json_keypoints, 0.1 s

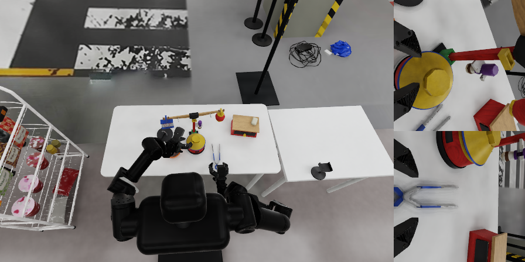R 395 -220 45, 87 -3 -50, -3 -100 0, 65. L 518 -16 159, 56 -44 -70, -62 -79 0, 40. Camera -103 -36 1395, 49 -3 -87, -5 -100 1
{"right": {"points": [291.1, -216.6, 104.7, 396.5, -177.7, 44.8, 393.9, -262.6, 45.2]}, "left": {"points": [450.8, 36.6, 243.1, 499.8, -39.1, 158.5, 536.6, 8.0, 158.7]}}

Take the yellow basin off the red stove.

{"right": {"points": [290.8, -216.6, 104.4, 396.2, -176.8, 44.5, 393.6, -263.3, 45.0]}, "left": {"points": [450.4, 23.6, 247.9, 498.9, -52.8, 163.4, 536.6, -4.8, 163.8]}}
